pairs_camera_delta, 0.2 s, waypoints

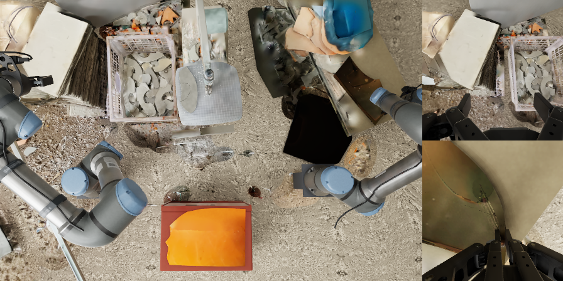R 936 -153 1571, -1 15 99, 81 58 -8, 9. L -627 -226 1061, -3 -35 94, 100 -4 1, 88. Camera 1736, 2 -14 -99

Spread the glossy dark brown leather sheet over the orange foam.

R: position x=+0 y=-1 z=-1 rotation rx=+0.0 ry=+0.0 rz=+0.0 grip=-9
